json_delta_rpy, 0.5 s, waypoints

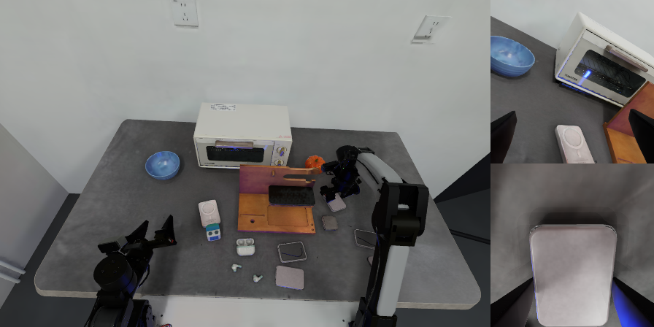R 422 -314 24, -2 -1 -100, 34 -94 0, 59. L 227 275 186, 98 -14 -16, -4 -87 49, 88. Camera -70 46 812, 64 -1 -77, 2 -100 3

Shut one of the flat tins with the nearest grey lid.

{"right": {"position": {"x": -55.9, "y": 21.6, "z": 87.8}, "rotation": {"roll": -0.2, "pitch": -0.4, "yaw": 16.9}, "grip": 0.20}, "left": {"position": {"x": 0.0, "y": 0.0, "z": 0.1}}}
